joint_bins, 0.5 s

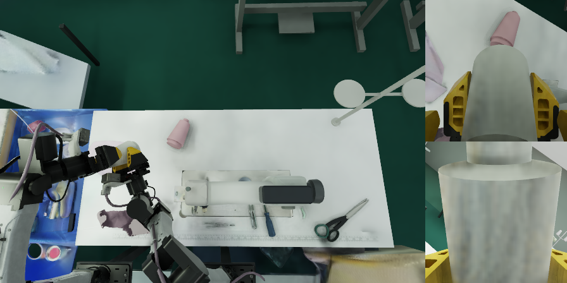R joints 46 118 55 77 24 -45, 419 101 213, 91 35 21, 15 -77 62, 65. L joints -2 101 103 -68 30 -25, 398 130 254, 35 -51 -79, 17 -79 59, 94. Camera 296 -202 928, 22 3 -98, 0 -100 -3

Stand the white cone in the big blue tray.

128 128 128 127 128 128 65 128 128 128 128 127 128 255
